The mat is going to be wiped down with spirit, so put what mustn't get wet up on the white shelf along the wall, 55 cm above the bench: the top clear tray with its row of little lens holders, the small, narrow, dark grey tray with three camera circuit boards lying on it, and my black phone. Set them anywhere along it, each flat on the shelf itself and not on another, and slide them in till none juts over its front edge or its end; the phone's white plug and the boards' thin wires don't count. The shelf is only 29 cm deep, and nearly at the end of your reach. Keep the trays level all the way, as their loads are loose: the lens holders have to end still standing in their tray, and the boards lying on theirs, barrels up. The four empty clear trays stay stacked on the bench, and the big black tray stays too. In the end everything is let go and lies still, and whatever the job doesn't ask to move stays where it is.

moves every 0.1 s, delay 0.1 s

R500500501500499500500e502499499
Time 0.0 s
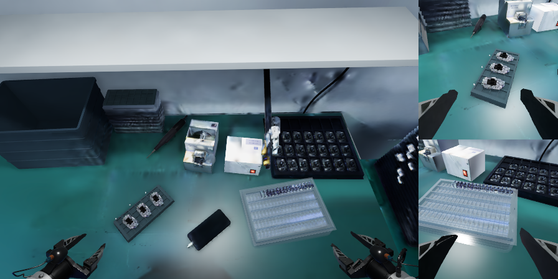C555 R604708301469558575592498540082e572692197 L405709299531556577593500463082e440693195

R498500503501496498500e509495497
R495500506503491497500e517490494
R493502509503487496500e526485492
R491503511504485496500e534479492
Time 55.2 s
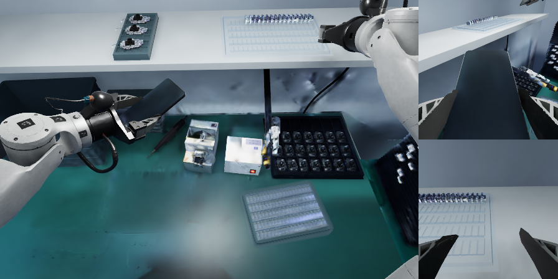C555 R584594407499547588600500501081e590585272 L462612360563535570572509431075e408579237

L491455574506477507490e531486540
L502456568505478505490e534490543
L513459562505480503490e536495546
L524467554503483501490e537501547
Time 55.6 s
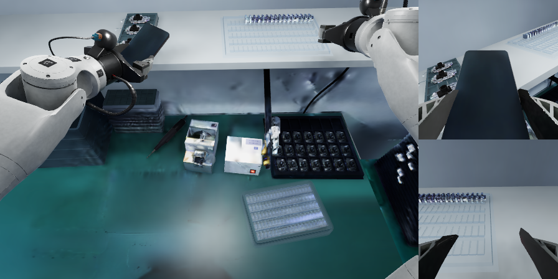C555 R584594407499547588600500501081e590585272 L456593390531533589590520461075e420575253

L531478547501484499490e537507548
L535489540499486497490e538512546
L538502532496488495490e537516543
L535512526493489494490e536520540
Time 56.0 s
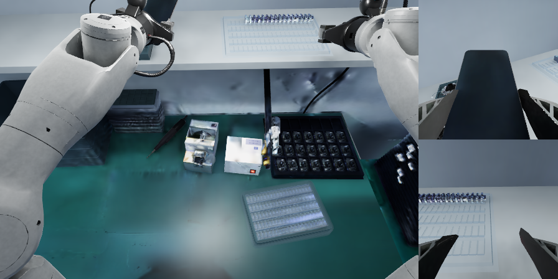C555 R584594407499547588600500501081e590585272 L466584408510532594597518484075e433577271

L534522520491491493490e533523536
L529529515491492493490e530524530
L525534510490493493490e526523525
L520533506490494494490e523521520
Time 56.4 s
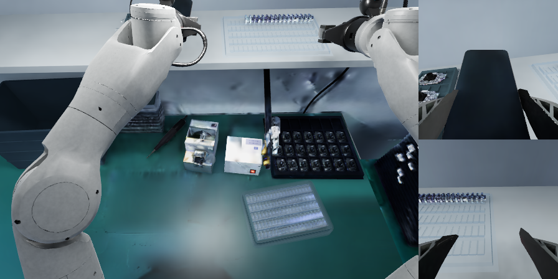C555 R584594407499547588600500501081e590585272 L477592415501542591600507496075e445585285

L515530503491496496490e519518515
L511524501493497497490e514514511
L506514501496498498490e509509506
L503505500e504504503
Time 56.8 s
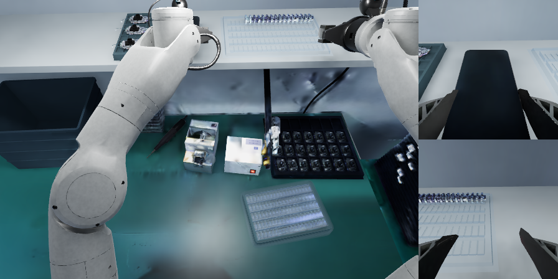C555 R584594407499547588600500501081e590585272 L482603417498552585600500502075e452592291

hold
hold
hold
L498500500
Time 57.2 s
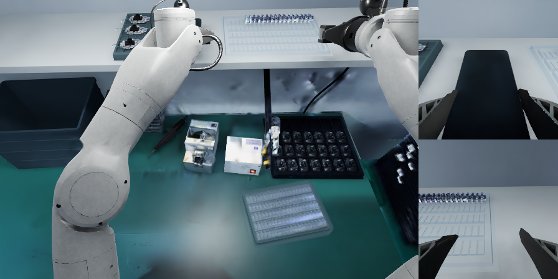C555 R584594407499547588600500501081e590585272 L483604417499553585600499502075e452592291

hold
hold
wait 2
L500502502
L500505503
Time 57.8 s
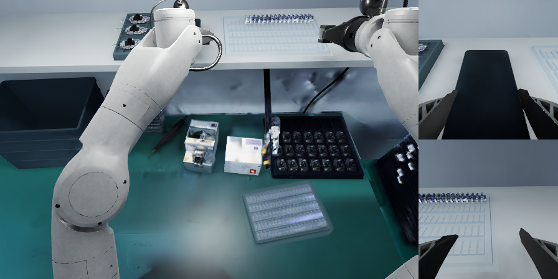C555 R584594407499547588600500501081e590585272 L482604417498553585600500502075e452592292

L500507503
L500508503
L499507503
L499507503
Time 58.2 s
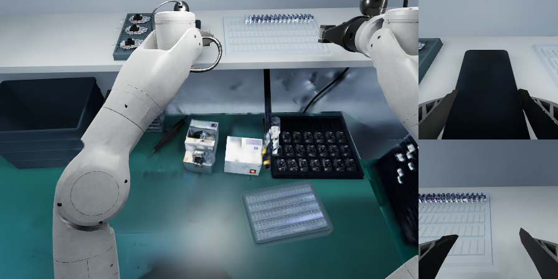C555 R584594407499547588600500501081e590585272 L482606418498553585600500502075e452593292

L500506502
L500505502
L499505502
L499505502
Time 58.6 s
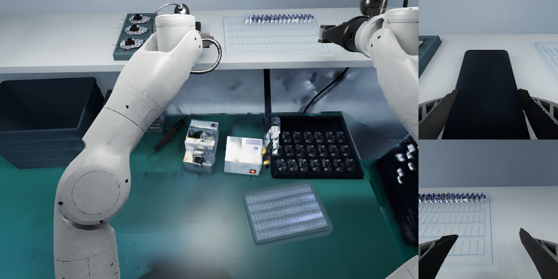C555 R584594407499547588600500501081e590585272 L482608419498553585600500502075e452594293

L500505502
L500505502
L500505502
L499504502
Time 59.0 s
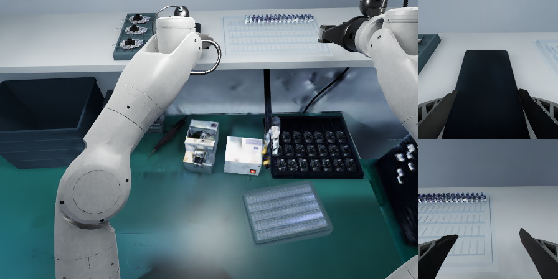C555 R584594407499547588600500501081e590585272 L482609419498553585600500502075e452595293

L500505502
L500505502
L500505502
L500503502
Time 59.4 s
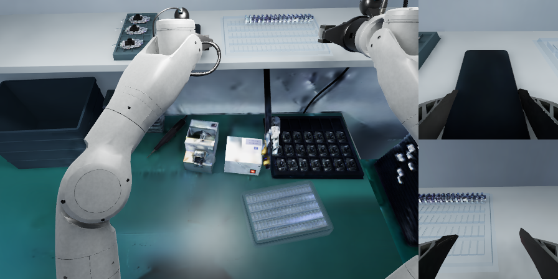C555 R584594407499547588600500501081e590585272 L482610420498553585600500502075e452595293

L500502501
hold
hold
hold
L500501500500500500514
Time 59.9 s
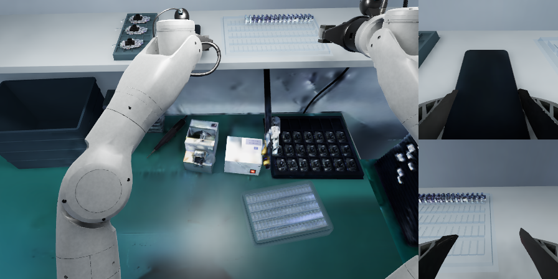C555 R584594407499547588600500501081e590585272 L482611420498553585600500502075e452595293

L500501500500500500508
L500500500500500500506
hold
L500495500
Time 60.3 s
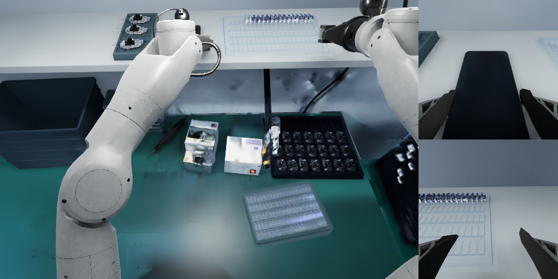C555 R584594407499547588600500501081e590585272 L482611420498552585600500502081e452595293

L500489500
L501485500
L502486500
L502489495
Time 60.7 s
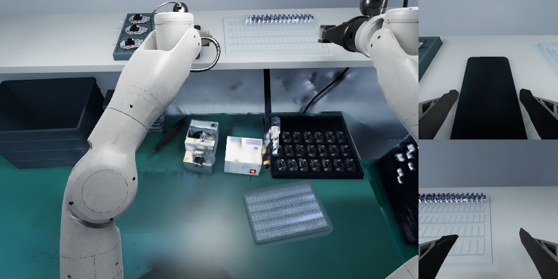C555 R584594407499547588600500501081e590585272 L481607420498553585600500502081e454595293

L502492490
L501491487
L500490487
L500490487
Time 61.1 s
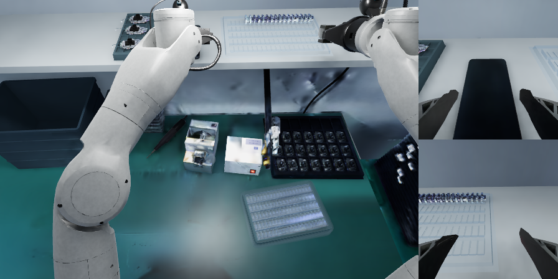C555 R584594407499547588600500501081e590585272 L482604417498553585600500503081e452592291

L500491487
L500491487
L501493489
L501492489
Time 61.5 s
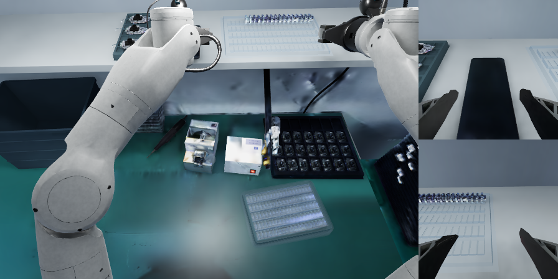C555 R584594407499547588600500501081e590585272 L482600412498553585600500503081e448589288

L501492488
L501490487
L501491487
L500491487
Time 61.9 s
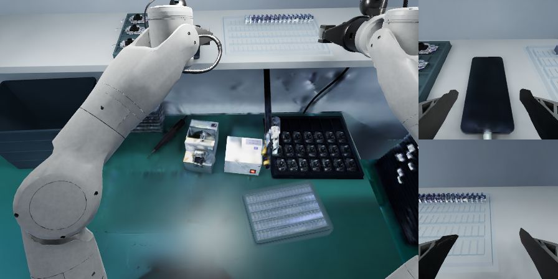C555 R584594407499547588600500501081e590585272 L482598407498553585600500503081e445586286

L500491487
L500490487
L501492489
L501496495
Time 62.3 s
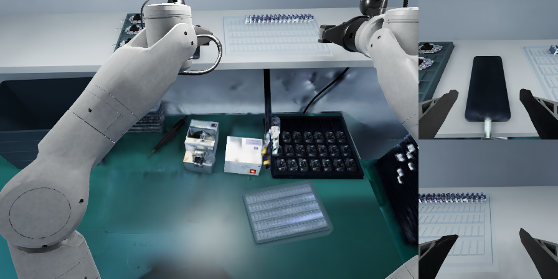C555 R584594407499547588600500501081e590585272 L482594402498553585600500502081e442584283

L501499498
hold
hold
hold
